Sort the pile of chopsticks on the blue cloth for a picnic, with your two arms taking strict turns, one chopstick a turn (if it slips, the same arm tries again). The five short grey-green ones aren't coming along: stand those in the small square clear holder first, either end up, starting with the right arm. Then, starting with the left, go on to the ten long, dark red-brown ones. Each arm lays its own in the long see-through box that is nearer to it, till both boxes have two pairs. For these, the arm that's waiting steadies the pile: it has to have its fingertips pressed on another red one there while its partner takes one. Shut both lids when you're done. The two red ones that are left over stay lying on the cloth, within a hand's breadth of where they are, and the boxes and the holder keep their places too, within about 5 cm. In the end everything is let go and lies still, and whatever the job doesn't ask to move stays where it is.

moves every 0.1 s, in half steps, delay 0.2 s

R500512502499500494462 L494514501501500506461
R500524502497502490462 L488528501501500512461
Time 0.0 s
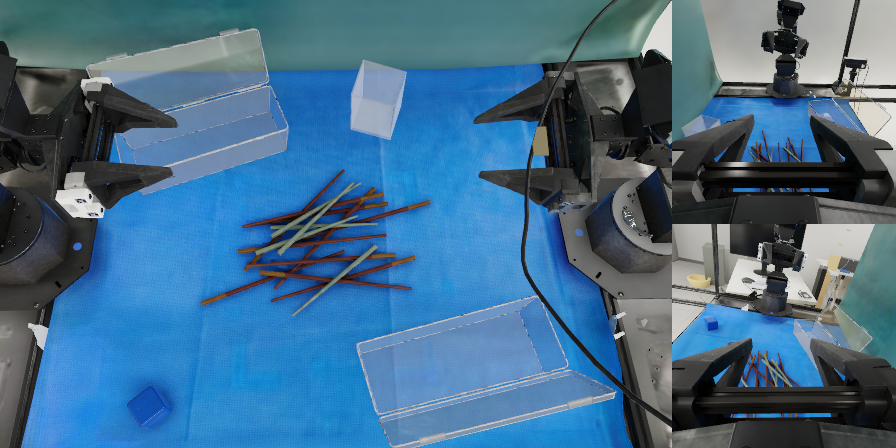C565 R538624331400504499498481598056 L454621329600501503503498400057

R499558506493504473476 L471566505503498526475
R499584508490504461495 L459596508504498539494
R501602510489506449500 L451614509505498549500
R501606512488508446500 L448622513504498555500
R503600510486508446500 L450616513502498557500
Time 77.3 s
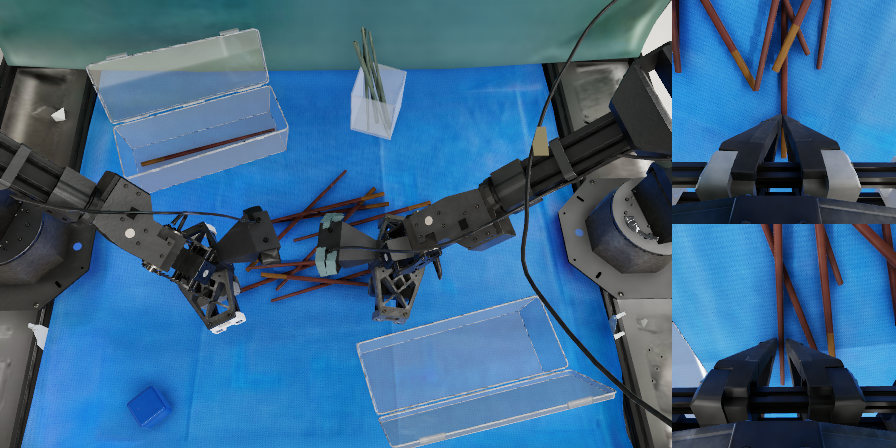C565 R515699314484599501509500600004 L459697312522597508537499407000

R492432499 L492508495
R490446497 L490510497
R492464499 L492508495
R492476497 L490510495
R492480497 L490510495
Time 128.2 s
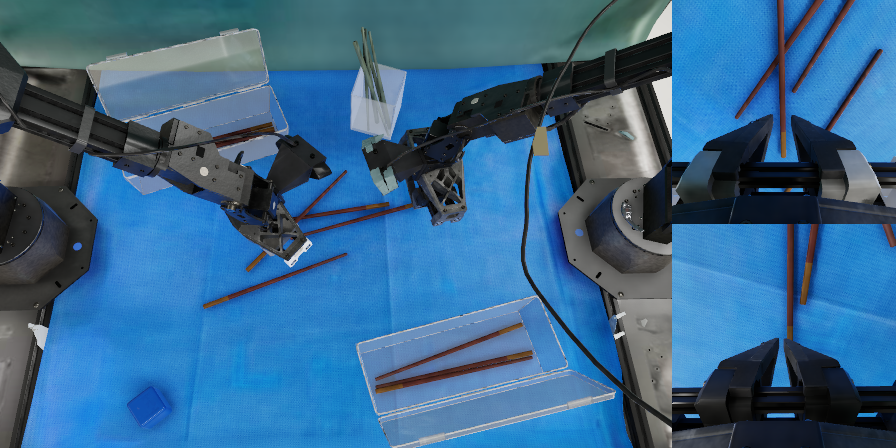C565 R530694347483598493471502596000 L474693333512598513573500432017

R491518511 L486524503
R497516512 L486536503500498500500
R503512510 L494536499
R505510507 L498536502
R507508507 L494528501501498506500
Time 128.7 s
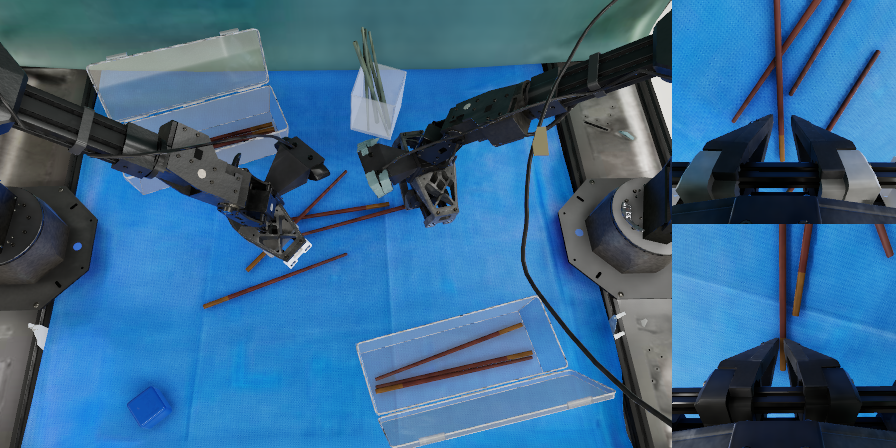C565 R528698348480598494471500596000 L474695333515598513573498431017

R507508507 L496518502
R509508507 L496512502
R509508507 L496512502
R508508505 L494512501
R509508507 L496508500
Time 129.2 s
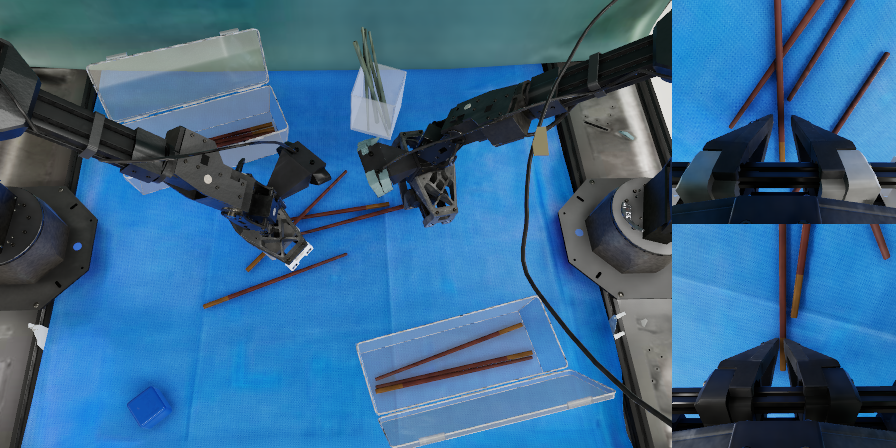C565 R527698349479598494471499596000 L474698333514598513573499432017

R509508507 L498504500
R509508507
R509508507
R509508507
R507506507
R510508505
R507506507
R507506507
R508508505
R509508507 L500502500500500500483
R509508507 L498502500500500500483
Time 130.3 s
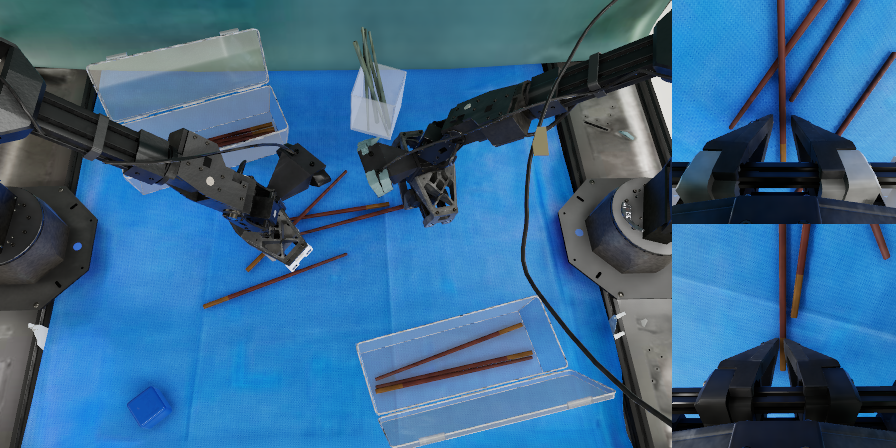C565 R527698349479598494471499596000 L474699333512598514574500432017

R509508507 L500500500500500500494
R509508507
R508508505
R509508507
R507506507 L500496500
R509508507 L500490500
R509508507 L500470500
R510508505 L502454500
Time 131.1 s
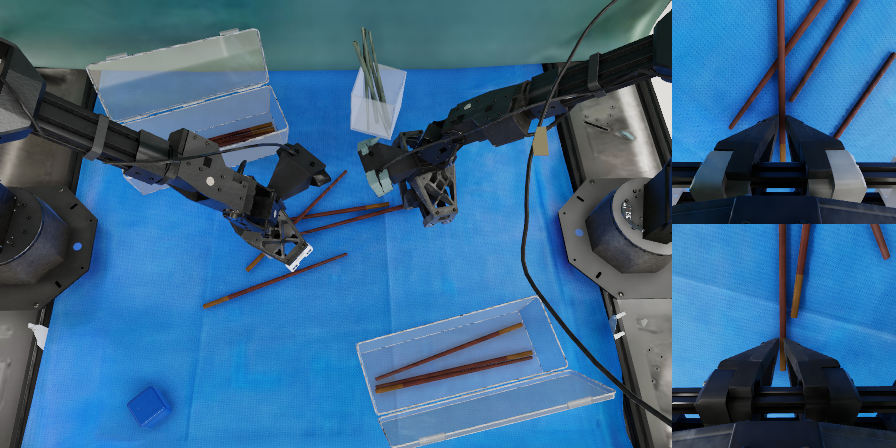C565 R527698349479598494471499596000 L474699333512598514574500432005

R509508507 L506438501
R509508507 L506434499
R509508507 L504452498
R507508507 L504466498
R510508505 L506478501
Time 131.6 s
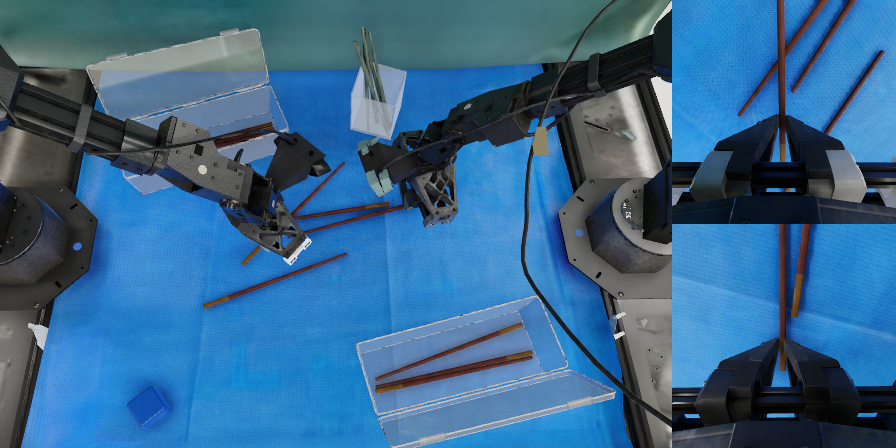C565 R527698349479598494471499596000 L473691333511598514574501433005

R509508507 L506484501
R508508505 L504486500
R507506507 L506486499
R509508507 L506488499
R508508505 L504490498
